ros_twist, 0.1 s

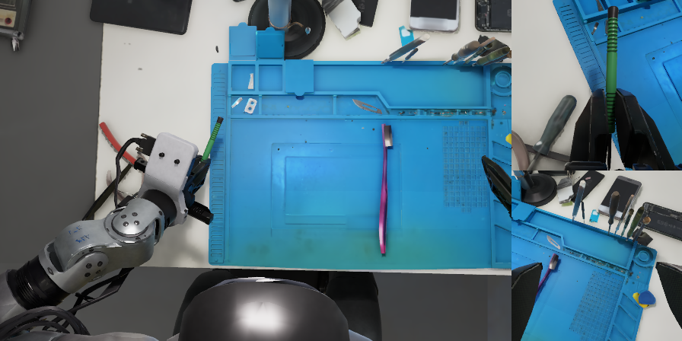R 240 -272 201, 73 34 -60, 40 -92 -4, 82. L 225 105 75, 58 -38 -72, -40 -90 16, 7. Camera 154 10 865, 8 3 -100, 4 -100 -3

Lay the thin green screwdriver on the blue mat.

right_twist: {linear: {x: 0.000, y: 0.000, z: 0.000}, angular: {x: 0.00, y: 0.00, z: 0.00}}
right_gripper: {position: 0.082}
left_twist: {linear: {x: -0.013, y: -0.116, z: 0.009}, angular: {x: 0.07, y: -0.17, z: -1.76}}
left_gripper: {position: 0.000}
